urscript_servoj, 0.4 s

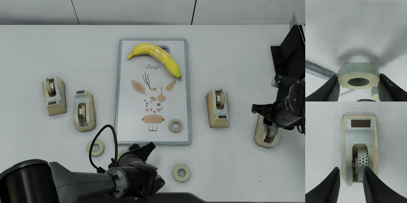R joints 0 95 -52 -4 45 15, 301 -319 87, 11 -3 -99, -25 -97 0, 26. L joints -67 111 -52 43 48 39, 212 83 29, 43 26 -87, -64 76 -8, 43. Camera 5 1 875, 41 1 -91, 1 -100 0
servoj([-0.0014, 1.6581, -0.9097, -0.0617, 0.7897, 0.2683]) # right
rq_move(189) # right
servoj([-1.1631, 1.9443, -0.9003, 0.7447, 0.8401, 0.6821]) # left
rq_move(144) # left

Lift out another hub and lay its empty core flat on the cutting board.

servoj([0.2592, 1.8784, -1.2706, -0.0512, 0.9420, 0.2849]) # right
rq_move(190) # right
servoj([-0.9227, 1.7217, -0.6297, 1.0786, 0.1429, 0.3724]) # left
rq_move(255) # left
